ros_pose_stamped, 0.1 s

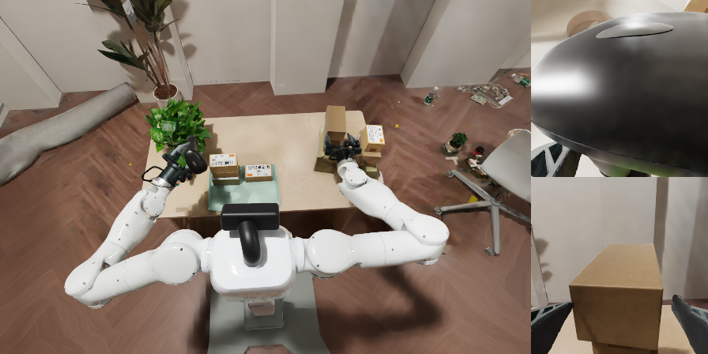R 539 -338 283, 98 7 -16, 7 -100 -4, 81. L 442 257 345, 84 -54 10, -18 -45 -87, 49. Camera -199 -46 1256, 49 1 -87, 0 -100 -2
right_pose: {position: {x: 0.5387, y: -0.3376, z: 0.2827}, orientation: {x: -0.762, y: -0.013, z: -0.646, w: 0.035}}
right_gripper: {position: 0.0808}
left_pose: {position: {x: 0.4424, y: 0.2568, z: 0.3446}, orientation: {x: -0.457, y: 0.490, z: -0.719, w: 0.183}}
left_gripper: {position: 0.0494}

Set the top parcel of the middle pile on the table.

right_pose: {position: {x: 0.5438, y: -0.3313, z: 0.2806}, orientation: {x: -0.763, y: -0.015, z: -0.645, w: 0.035}}
right_gripper: {position: 0.0820}
left_pose: {position: {x: 0.4425, y: 0.2566, z: 0.3444}, orientation: {x: -0.456, y: 0.491, z: -0.719, w: 0.183}}
left_gripper: {position: 0.0046}
